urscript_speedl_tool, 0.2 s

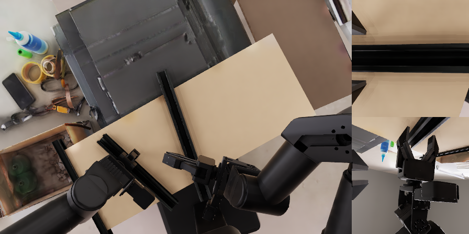R -31 737 -120, -95 12 28, -15 -99 -7, 14. L -175 871 -155, 0 100 0, -68 0 -73, 67. Camera 910, -2 100 -1, 100 2 0

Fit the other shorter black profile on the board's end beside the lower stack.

speedl(in_tool([0.000, 0.000, 0.000, 0.00, 0.00, 0.00]), a=5) # right
rq_move(222) # right
speedl(in_tool([-0.002, 0.000, 0.015, 0.00, 0.00, 0.00]), a=5) # left
rq_move(93) # left
